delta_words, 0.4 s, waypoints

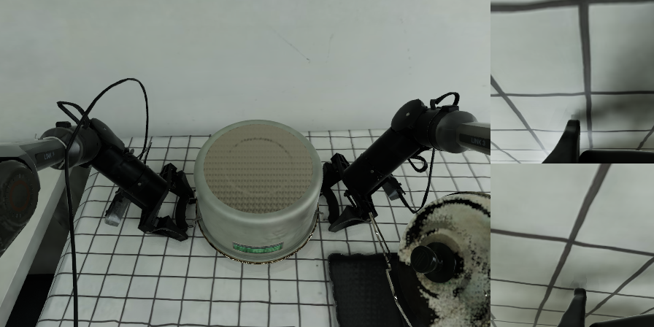R 135 556 391, -57 81 -13, 21 0 -98, 78. L -136 555 379, 57 81 -11, 15 2 99, 77. Camera 572, -3 73 68, 100 4 0

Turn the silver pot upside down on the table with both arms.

R away 2 cw 1 open 22 L right 0 tipnear 1 ccw 1 open 23
